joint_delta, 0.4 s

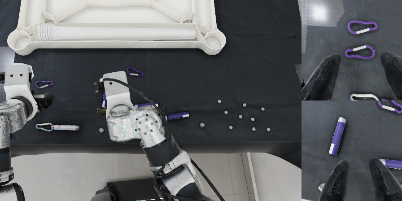R joints -59 12 4 14 67 73 -79, 323 33 50, 46 7 -89, 12 -99 -1, 25. L joints -52 43 -2 19 -50 76 10, 368 239 40, 48 -2 -88, -3 -100 0, 54. Camera 149 -8 719, 26 -5 -96, -11 -99 3

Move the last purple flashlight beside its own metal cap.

R482536522542457431500501 L499521470509445477523499
